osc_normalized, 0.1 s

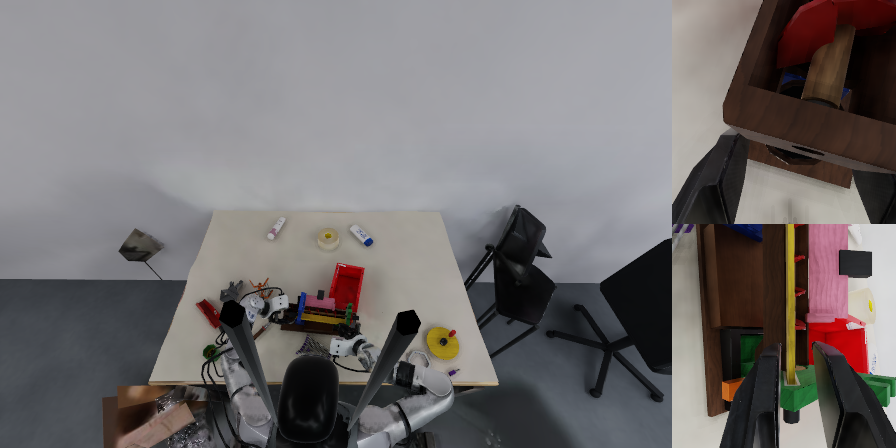R 291 -53 131, 68 54 -50, 64 -11 76, 15. L 362 154 44, 15 -61 -78, -98 -22 -1, 53. Camera -49 -47 1061, 65 3 -76, 6 -100 1

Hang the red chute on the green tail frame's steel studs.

[0.000, 0.000, 0.000, 0.000, 0.000, 0.000, 0.61, -0.002, 0.005, 0.009, 0.000, 0.000, 0.000, -0.31]
